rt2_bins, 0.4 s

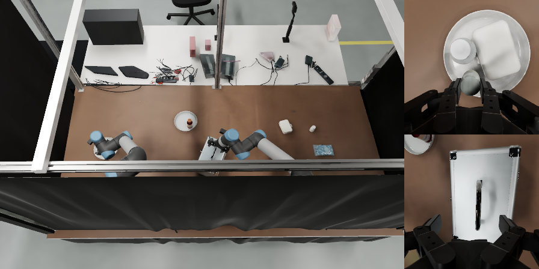R 300 61 263, 11 31 -94, -33 -88 -33, 85. L 349 860 99, 8 12 -99, 84 -55 0, 27. Camera -493 146 2055, 45 0 -89, 1 -100 0

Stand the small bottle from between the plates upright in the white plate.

0 128 128 128 128 128 128 0 128 128 114 128 128 128 209
